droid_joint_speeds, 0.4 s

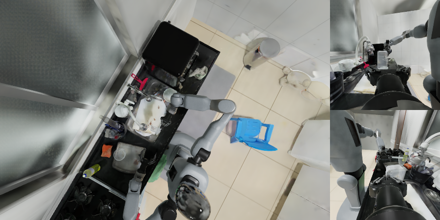R joints -74 -14 17 111 69 18 -64, 307 -197 311, -1 91 -42, 100 4 6, 3. L joints 153 22 -73 -122 -61 -36 18, 298 -22 293, 10 -99 0, -99 -10 -5, 101. Camera 310 -274 1572, 4 -7 -100, -87 -50 0

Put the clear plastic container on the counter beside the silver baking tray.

[0.12, -0.01, -0.29, 0.27, 0.19, 0.13, 0.22, 1.00, 0.07, 0.18, -0.05, 0.00, 0.03, 0.01, -0.20, 0.00]
